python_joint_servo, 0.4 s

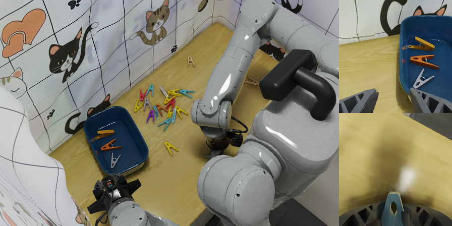R joints -10 -73 -25 -119 -13 -15 72, 155 -10 12, -20 -11 -97, -46 89 0, 20. L joints 127 -80 -135 -137 -5 43 -53, 308 334 140, 79 -21 -57, -26 -97 0, 30. Camera -70 456 1102, 36 -36 -86, -71 -70 0
right.servo_j([-0.175, -1.268, -0.431, -2.085, -0.228, -0.257, 1.260])
right.gripper.move(0.020)
left.servo_j([2.223, -1.404, -2.359, -2.384, -0.087, 0.758, -0.933])
left.gripper.move(0.030)

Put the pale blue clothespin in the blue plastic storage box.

right.servo_j([-0.103, -1.289, -0.329, -2.052, -0.043, -0.264, 1.328])
right.gripper.move(0.000)
